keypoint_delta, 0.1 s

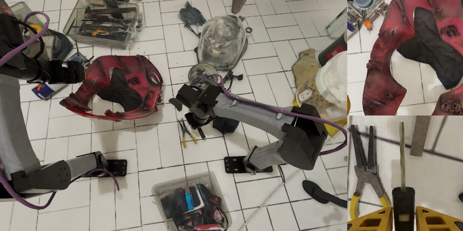R 105 696 217, -1 100 1, 91 1 41, 15. L -340 466 307, 0 88 48, 100 -1 2, 93. Camera 769, 1 94 34, 100 -1 0

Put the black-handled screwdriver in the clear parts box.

R503507498517500501490500489 L500500500
